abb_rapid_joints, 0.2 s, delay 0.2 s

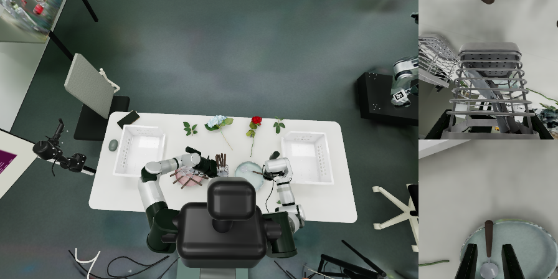R joints -23 -33 1 -93 -30 94 29, 307 -335 100, -1 -4 -100, -95 32 0, 26. L joints -73 43 -87 -77 133 32 -20, 312 -12 138, -14 -72 -68, 96 6 -26, 78. Camera 49 44 1434, 35 0 -94, 1 -100 0
T_ROB_R: MoveAbsJ [-23.1,-32.8,1.1,-92.9,-29.6,93.8,28.9], vmax, fine, tool0;
T_ROB_R: g_MoveTo 25.9;
T_ROB_L: MoveAbsJ [-73.3,43.5,-87.5,-76.7,132.8,32.1,-20.4], vmax, fine, tool0;
T_ROB_L: g_MoveTo 77.6;

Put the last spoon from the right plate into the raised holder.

T_ROB_R: MoveAbsJ [-23.1,-32.6,1.7,-91.3,-29.2,92.1,28.7], vmax, fine, tool0;
T_ROB_L: g_MoveTo 36.0;
